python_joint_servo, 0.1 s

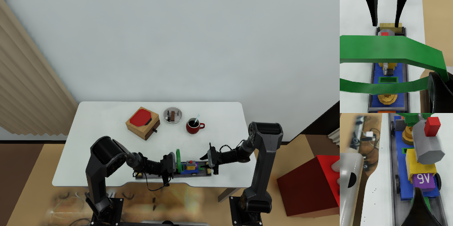R joints -5 126 -31 -87 -50 -10, 228 -149 93, 3 76 -65, 100 -1 3, 38. L joints -43 110 -28 52 -41 -10, 158 -10 153, 2 -77 -64, -100 -4 1, 5. Camera -110 18 1065, 57 1 -82, 0 -100 -1
right.servo_j([-0.092, 2.207, -0.546, -1.527, -0.869, -0.167])
right.gripper.move(0.038)
left.servo_j([-0.743, 1.912, -0.487, 0.906, -0.711, -0.177])
left.gripper.move(0.005)

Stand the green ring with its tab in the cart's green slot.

left.servo_j([-0.782, 1.949, -0.536, 0.879, -0.703, -0.180])
left.gripper.move(0.000)
